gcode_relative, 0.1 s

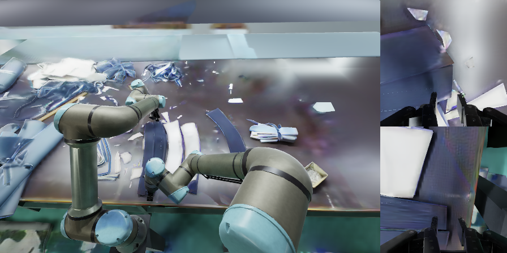R 182 225 54, 0 25 -97, -100 0 0, 31. L 722 264 54, -2 -26 -97, 100 -9 0, 31. Camera -93 1 915, 65 2 -76, 1 -100 -2

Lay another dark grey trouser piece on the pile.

T1 G91 G1 X0.6 Y-0.2 Z-2.2 A0.0 B0.0 C0.0 S30.5
T2 G91 G1 X0.4 Y-0.1 Z-2.3 A0.0 B0.0 C0.0 S30.7
